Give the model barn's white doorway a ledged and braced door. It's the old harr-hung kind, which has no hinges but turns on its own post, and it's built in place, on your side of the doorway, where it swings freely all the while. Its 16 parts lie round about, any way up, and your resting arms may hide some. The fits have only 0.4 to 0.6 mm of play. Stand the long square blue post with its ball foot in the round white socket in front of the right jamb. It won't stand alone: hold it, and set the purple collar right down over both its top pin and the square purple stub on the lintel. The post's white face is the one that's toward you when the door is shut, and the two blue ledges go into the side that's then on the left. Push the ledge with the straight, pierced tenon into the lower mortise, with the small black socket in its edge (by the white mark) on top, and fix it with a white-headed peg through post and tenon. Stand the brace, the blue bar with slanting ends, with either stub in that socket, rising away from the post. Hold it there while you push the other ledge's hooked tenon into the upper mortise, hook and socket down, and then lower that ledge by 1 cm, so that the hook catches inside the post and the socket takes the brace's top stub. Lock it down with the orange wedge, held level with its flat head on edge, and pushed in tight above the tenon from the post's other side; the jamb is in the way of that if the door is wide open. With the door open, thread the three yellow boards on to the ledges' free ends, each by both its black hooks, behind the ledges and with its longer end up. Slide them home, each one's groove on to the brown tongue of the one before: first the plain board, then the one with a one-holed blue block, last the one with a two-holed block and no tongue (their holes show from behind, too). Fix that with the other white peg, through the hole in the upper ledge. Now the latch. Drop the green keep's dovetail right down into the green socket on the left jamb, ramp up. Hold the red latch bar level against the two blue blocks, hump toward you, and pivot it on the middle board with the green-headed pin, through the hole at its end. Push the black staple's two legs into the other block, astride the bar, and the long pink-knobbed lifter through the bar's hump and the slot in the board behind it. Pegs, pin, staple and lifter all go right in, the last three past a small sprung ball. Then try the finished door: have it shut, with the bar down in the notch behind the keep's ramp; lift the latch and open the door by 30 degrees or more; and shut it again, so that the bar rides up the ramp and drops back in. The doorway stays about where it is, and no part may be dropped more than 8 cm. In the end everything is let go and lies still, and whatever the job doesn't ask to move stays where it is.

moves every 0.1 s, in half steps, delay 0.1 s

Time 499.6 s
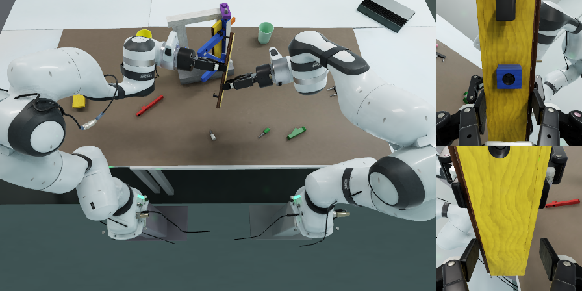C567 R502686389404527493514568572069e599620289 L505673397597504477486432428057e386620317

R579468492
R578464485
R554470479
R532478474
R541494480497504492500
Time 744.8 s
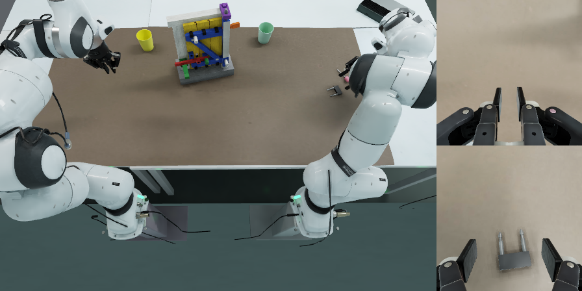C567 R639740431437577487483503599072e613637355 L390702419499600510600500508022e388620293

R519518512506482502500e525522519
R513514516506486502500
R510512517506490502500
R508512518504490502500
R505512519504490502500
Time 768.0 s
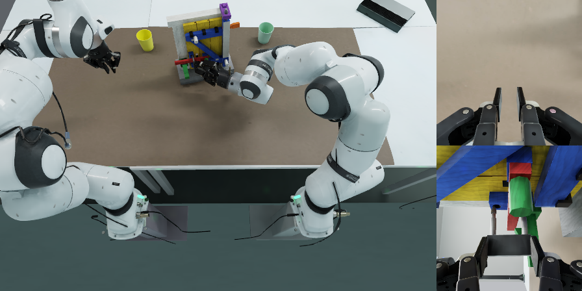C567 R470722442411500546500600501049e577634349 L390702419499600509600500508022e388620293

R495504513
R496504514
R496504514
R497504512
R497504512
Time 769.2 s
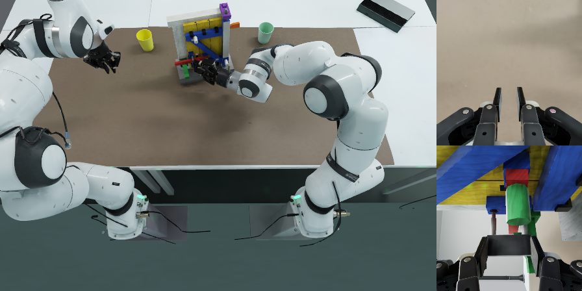C567 R469723444411500546500600500049e576635351 L390702419499600509600500508022e388620293

R503498497
R504498495
R504498495
R504498495
R504498495
R504498495
R504498495
R504498495
R502500501
R500502504504500502490
R498504510
R498506514507500503490
R497506518508500501490
R495506522506500500490
R494506526
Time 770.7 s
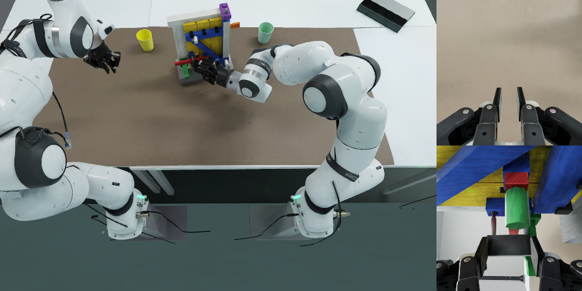C567 R469723444411499546500600502049e576636352 L390702419499600509600500508022e388620293

R494506530
R493506534
R492506536
R493504534
R493504527
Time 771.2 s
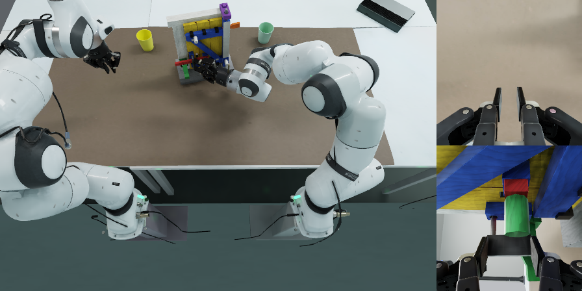C567 R469723446411498546499600502049e576637352 L390702419499600509600500507022e388620293

R494504524
R494504524
R494504524
R494504524
R494504524
R496504520
R496504520
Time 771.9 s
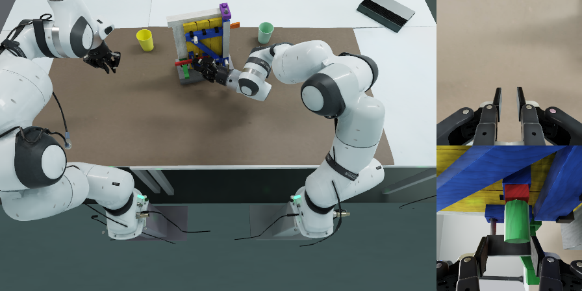C567 R469723447411498546500600503049e576637353 L390702419499600510600500507022e388620293

R496504520
R496504520
R496504520
R496504520
R496504520
R496504520
R496504520
R496504520
R496500516496502500490
R498496510492502499490
R496496516492502499490
R496498520494502500490
R495498522
R494498524
R494498524
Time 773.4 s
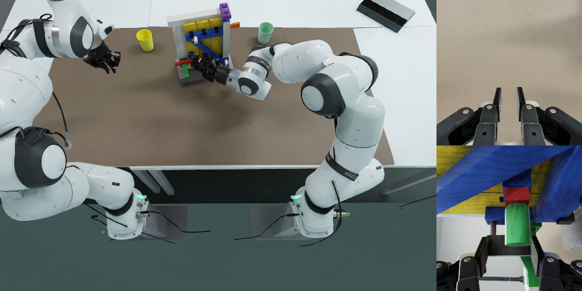C567 R468723447411499546500600502049e576637353 L390702419499600510600500507022e388620293

R494498524
R495498522
R496498520
R496498520
R496498520
R497498518
R497498518
R497498518
R497498518
R497498518
R497498518
R497498518
R495498522
R494500524500504500490
R494498524
R494498524
R494500524
R494500524
R494498524
R494500524
R494500524
R494500524
R494500524
R494500524
R494500524
R494500524
R494500524
R494500524
R494500524
R494498524
R494498524
R498498525
R502498527
R500500526
R500504526
R496504524
R494504524
R492502525
R488500523
R490498524
R490494524
R494494526
R496492524
R498494525
R500498526
R498498525
R494498524
R494498524
R496498524
R496498524
R494498524
R494498524
R494498524
R494498524
R494500524
R494500524
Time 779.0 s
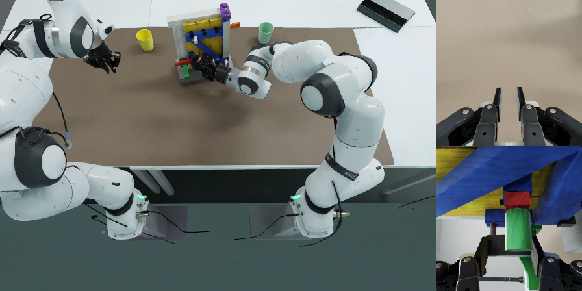C567 R468723448411499546500600502049e576638353 L390702419499600510600500507022e388620293

R494498524
R495498522
R495498522
R495500522
R495500522
R495498522
R495498522
R495500522
R495500522
R495500522
R495498522
R495498522
R495498522
R496498520
R496498520
R496498520
R496498520
R496498520
R496498520
R496498520
R496498520
R496498520
R496498520
R496498520
R496498520
R496498520
R496500520
R498498514
R499498508
R499498502500500500490
R501498498
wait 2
R501498498500500500514
R501498498500500500506
R501498498500500500506
hold
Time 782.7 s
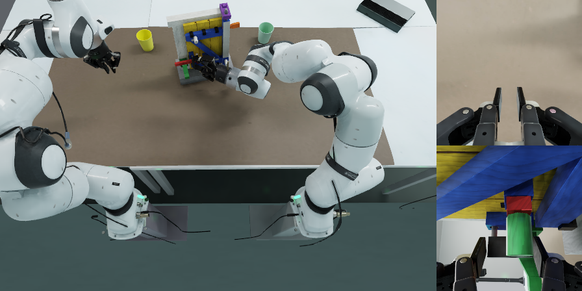C567 R469722450411499546500600502055e576638354 L390702419499600510600500507022e388620293

R498504490
R495506487
R495506487
R495506487
R496506488
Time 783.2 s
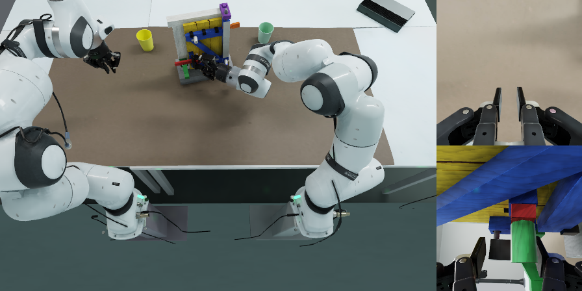C567 R468722450411499546500600502054e576638354 L390702419499600510600500507022e388620293

R498506490
R500504494
R502502496
hold
hold
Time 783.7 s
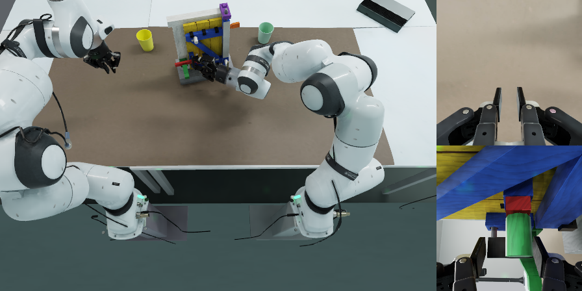C567 R468723448411499546500600502054e576638354 L390702419499600510600500507022e388620293

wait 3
R500498500500500500460
R500498500500500500460
R500498500500500500460
R500498500500500500460
R500498500500500500460
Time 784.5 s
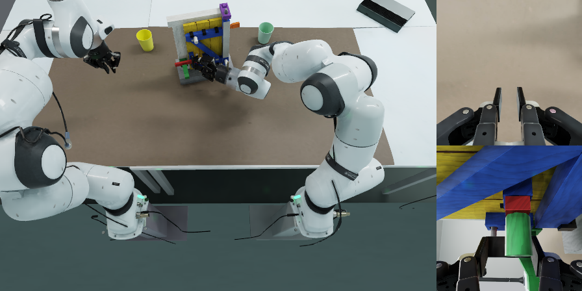C567 R468723448411499546500600502048e576638354 L390702419499600510600500507022e388620293

R500498500500500500460
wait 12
R500500504
R498500510
R498500514500502500490
R496498520
R496498520
R494498519
R495500517
R495500517
R495500517
R495500517
R495500517
R496500516
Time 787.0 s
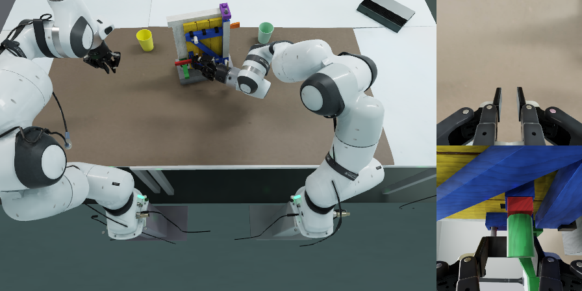C567 R468722449411500546501600502048e575638354 L390702419499600510600500507022e388620293

R496500514
R496500514
R496500514
R496500514
R496500514
R496500514
R496500514
R496500514
R496500514
R499500508
R499500502500500500490
R500500500
R500500500500500500514
R500500500500500500512
R500500500500500500512
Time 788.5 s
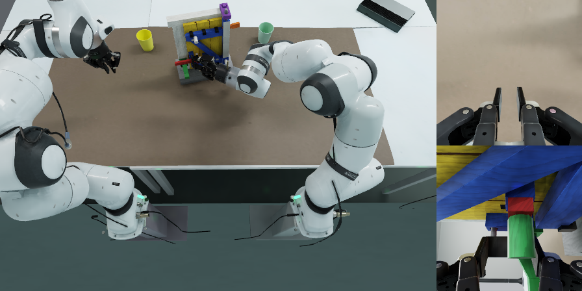C567 R468722449411500546501600502054e575638354 L390702419499600510600500507022e388620293

R500500500500500500506
R500510494
R499510491
R499510491
R499508491
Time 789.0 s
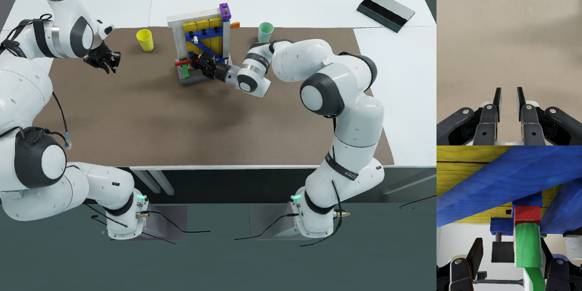C567 R468721450411499547500600502060e575638354 L390702419499600510600500507022e388620293

R499506491
R499504491
R501502492
R502502494
R503500497
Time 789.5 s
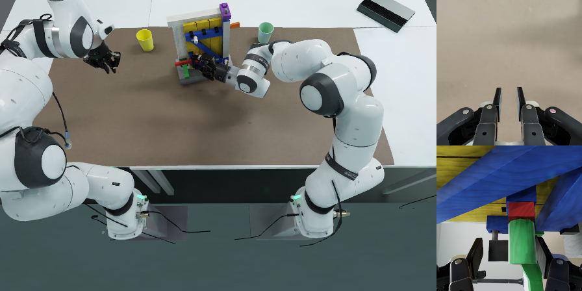C567 R468722450411500546501600502060e575638354 L390702419499600510600500507022e388620293

R503498497
R503498499
R503496499
R503496499
R503496499
R503496499
R503496499
R503496499
R503496499
R503496499
R503496499
R523496481
R545498465
R563498448
R574494437
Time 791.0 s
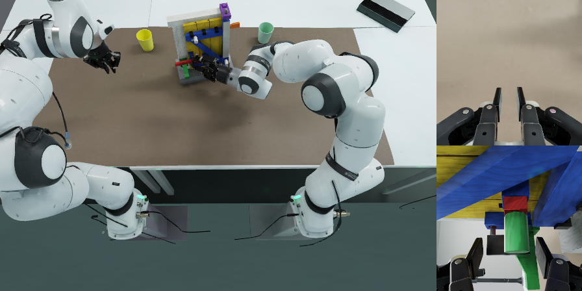C567 R472723447411501547501600501060e577636352 L390702419499600510600500507022e388620293

R556492449
R533490466
R542492483507496494500
R559496494508494486500
R584500500510494480500
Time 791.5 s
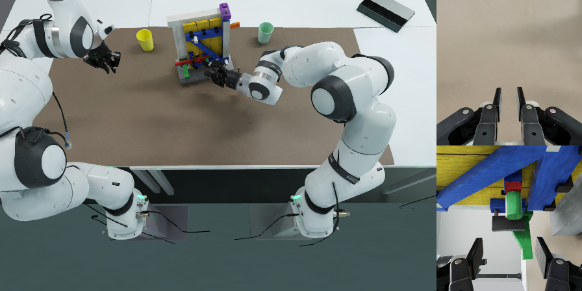C567 R481723440411502546504600502060e581631346 L390702419499600510600500507022e388620293

R574500505507498483500
R577500502505498483500
R577500497506496481500
R586502497506494476500
R570500499503496482500
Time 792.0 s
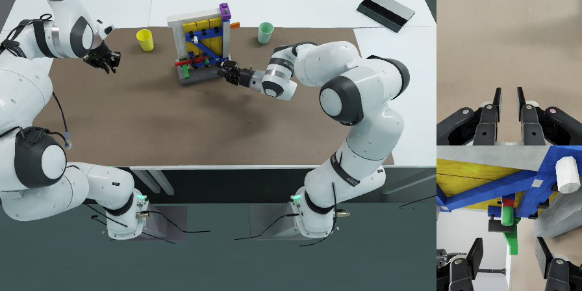C567 R497724442411511544516598508060e585628342 L390702419499600510600500507022e388620293

R574498500503498482500
R576500499504496480500
R587504499503496477500
R571500501502498484500
R573498502502498484500
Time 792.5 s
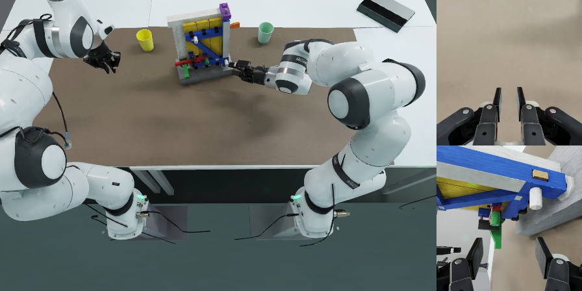C567 R512725442412520543528595512060e589625337 L390702419499600510600500507022e388620293

R576500499504496480500
R586502501503496477500
R568498502502498484500
R571498501502498484494
R575500501504496480494
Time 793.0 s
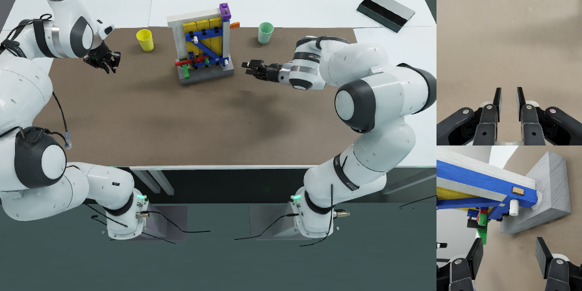C567 R525726443414528542538591515060e592623333 L390702419499600510600500507022e388620293

R586502501505496478495
R570498503503498482500
R572498504503498482500
R575500501504496480500
R585502503505496478500
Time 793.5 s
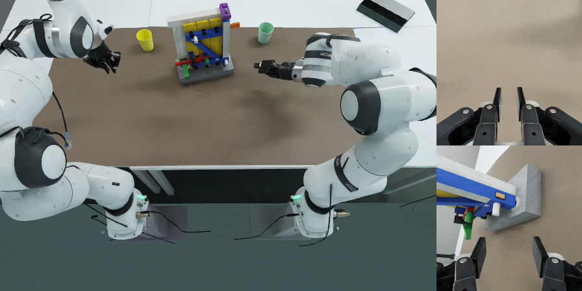C567 R541727443418539541550584520054e595622329 L390702419499600510600500507022e388620293

R568500502502498484500
R572500504502498484494
R575502501504498480494
R587502504505498478494
R568498504503498482500
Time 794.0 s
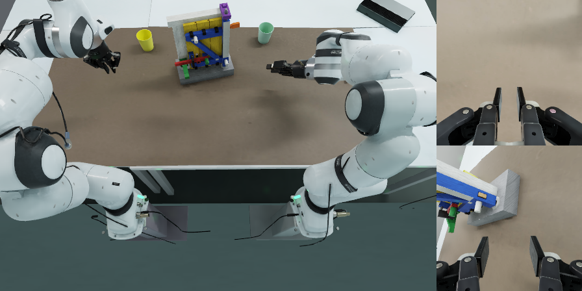C567 R557729444422547541559577524048e597621327 L390702419499600510600500507022e388620293

R572498504505498483500
R576500505504496480500
R588502506506496476500
R570500509506498481500
R573498513508498482495
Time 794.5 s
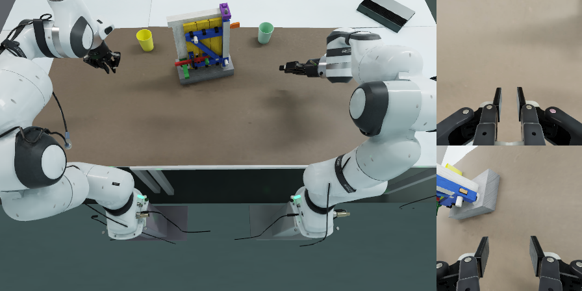C567 R572730443428555541568569526048e599621325 L390702419499600510600500507022e388620293

R576498514508496480495
R589500515510494476500
R573498517508494480500
R577498519508494480500
R581500519509494478500
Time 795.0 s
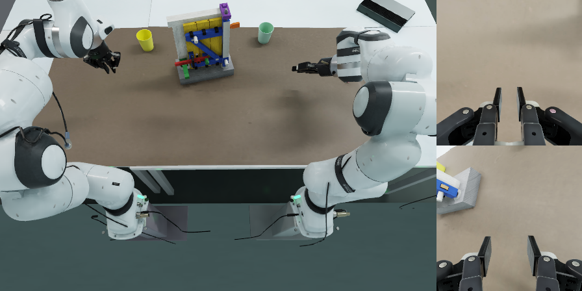C567 R584730443433561542574561529043e600620324 L390702419499600510600500507022e388620293

R592502519511492474500
R573502517510494480500
R577502519510494480500
R581506519509492478500
R593508521509492473500
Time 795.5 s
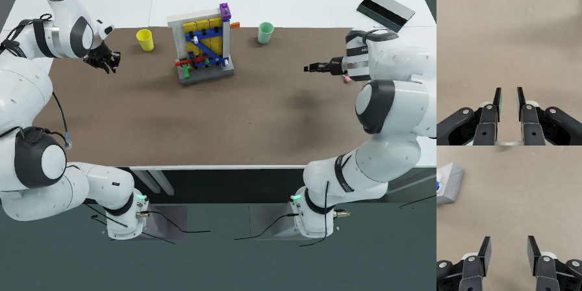C567 R599731443440567544580550533043e602620323 L390702419499600510600500507022e388620293

R576506521507494479500
R579510524507494479500
R585516524507492477500
R598520525509492473500
R581522525507492479500
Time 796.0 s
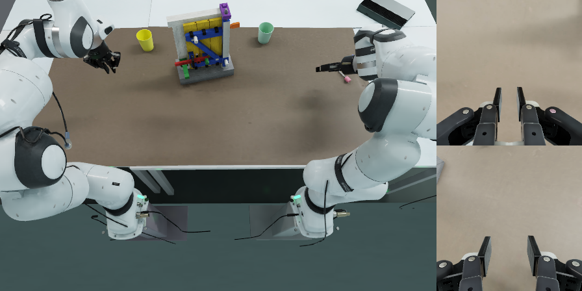C567 R615731444449573546586536537043e603621323 L390702419499600510600500507022e388620293

R584526526507492479500
R588532528506492476500
R601536529506492474500
R582532527505494478500
R585534529505492478500
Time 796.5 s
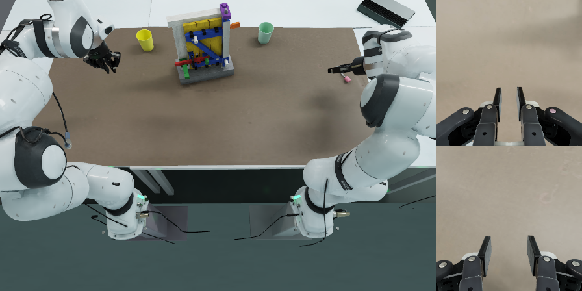C567 R629733444457577548589524540043e605621326 L390702419499600510600500507022e388620293

R590536529504492476500
R597538527504492474500
R582534526505492478500
R576534525504492480500
R567530526503494482500
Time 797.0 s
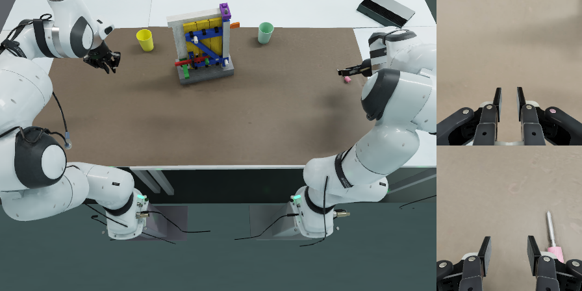C567 R643737445466580550590512542043e608623330 L390702419499600510600500507022e388620293

R563528526502494484500
R556526526502494486500
R550524525502494486500
R544522525501496487500
R540522523500496489500
